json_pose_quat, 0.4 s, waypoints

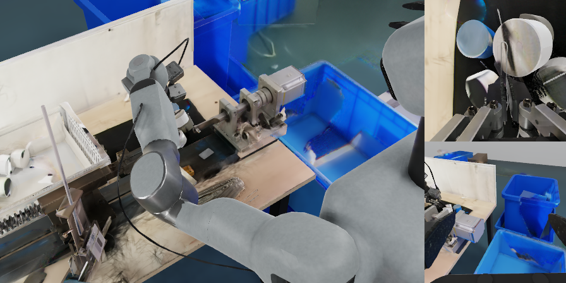R 420 -457 392, 89 36 -27, 38 -93 -1, 100. L 744 33 52, 32 -26 -91, -95 -9 -31, 4. Camera -205 541 1077, 56 -40 -72, -58 -81 0
{"right": {"position": [0.420, -0.457, 0.392], "rotation": [0.118, -0.781, -0.151, -0.594], "gripper": 0.100}, "left": {"position": [0.744, 0.033, 0.052], "rotation": [0.018, -0.708, 0.674, -0.210], "gripper": 0.004}}

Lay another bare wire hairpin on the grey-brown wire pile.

{"left": {"position": [0.736, -0.016, 0.108], "rotation": [0.018, -0.707, 0.675, -0.210], "gripper": 0.000}}
